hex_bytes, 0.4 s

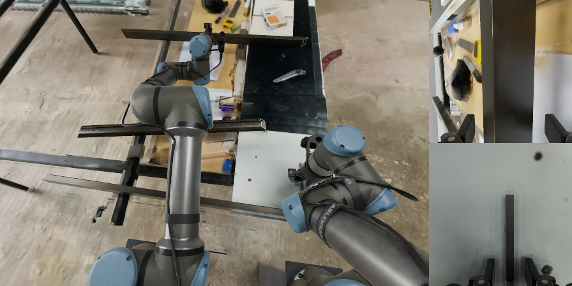R 262 756 220, 0 100 0, 99 0 -13, 34. L -62 755 977, 13 54 83, -8 84 -53, 73. Camera 773, -5 89 45, 100 5 0

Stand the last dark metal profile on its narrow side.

8018185808008008009BA7FF80B5A9800800800286
